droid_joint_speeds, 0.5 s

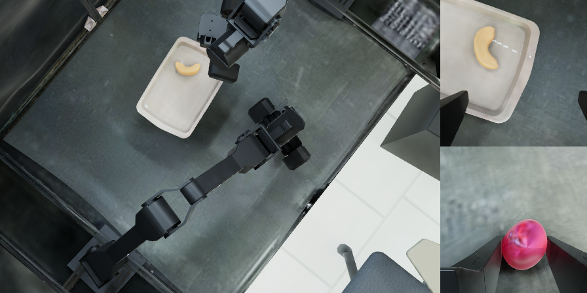R joints -11 136 101 -21 0 1, 145 90 18, 13 55 -83, 97 -26 -2, 32. L joints -9 101 97 -71 20 53, -100 105 208, -37 -19 -91, -46 89 0, 86. Camera 133 -168 1410, -7 8 -99, 78 63 0

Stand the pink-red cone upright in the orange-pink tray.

[0.00, 0.00, 0.01, 0.00, -0.01, -0.02, 0.70, 0.00, -0.01, -0.01, 0.00, 0.00, 0.00, 0.00]
